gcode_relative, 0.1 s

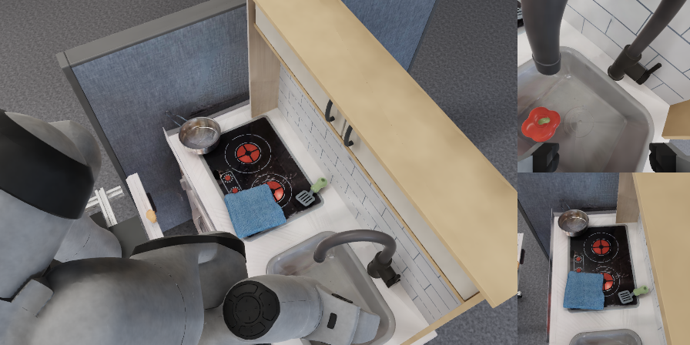R 365 -312 91, 53 -1 -85, 53 -78 34, 66. Camera 163 -432 893, 24 44 -86, 88 -47 0

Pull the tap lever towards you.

G91 G1 X10.3 Y-2.3 Z-0.7 A-3.2 B-2.6 C4.4 S67.2
